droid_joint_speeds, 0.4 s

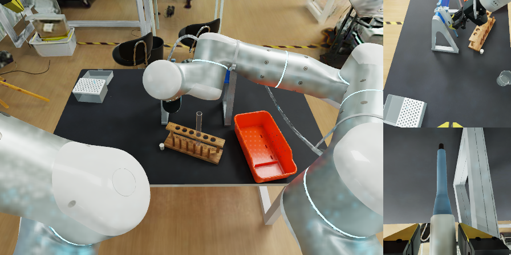R joints -77 35 -9 111 -140 4 -11, 791 72 180, 70 -4 -72, 6 100 -1, 37. L joints 141 93 18 80 19 1 18, 720 471 540, 11 -30 -95, -99 -8 -8, 0. Camera 60 27 839, 63 -2 -77, -2 -100 1

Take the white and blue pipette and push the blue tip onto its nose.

[0.00, 0.00, 0.00, 0.01, 0.00, 0.00, 0.00, 0.62, 0.00, 0.00, 0.00, 0.00, 0.00, 0.00, 0.00, 1.00]
